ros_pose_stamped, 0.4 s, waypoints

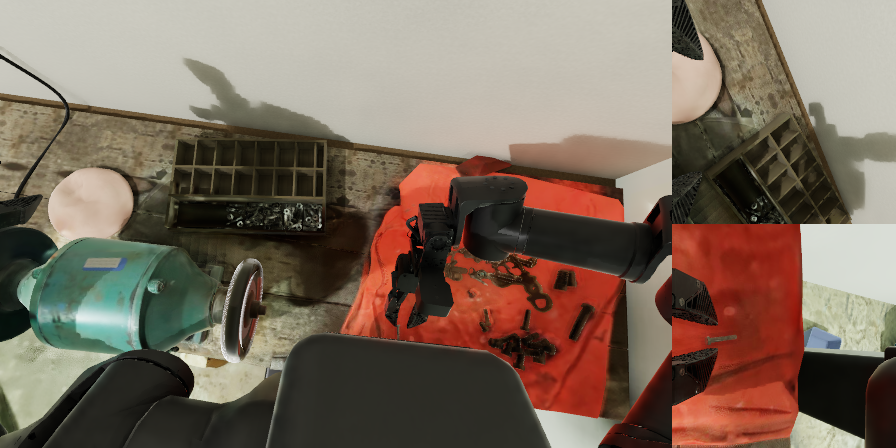R 120 -105 28, -69 -1 -72, -2 100 0, 23. L 269 556 233, 51 -27 -82, -46 -89 1, 95. Camera 169 44 727, 20 3 -98, 15 -99 0
right_pose: {position: {x: 0.1203, y: -0.1049, z: 0.0279}, orientation: {x: 0.008, y: -0.928, z: 0.005, w: 0.372}}
right_gripper: {position: 0.0231}
left_pose: {position: {x: 0.2687, y: 0.5556, z: 0.2329}, orientation: {x: 0.927, y: -0.225, z: 0.292, w: 0.075}}
left_gripper: {position: 0.0946}

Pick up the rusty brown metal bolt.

right_pose: {position: {x: 0.1140, y: -0.1031, z: 0.0083}, orientation: {x: 0.006, y: -0.928, z: 0.006, w: 0.373}}
right_gripper: {position: 0.0225}
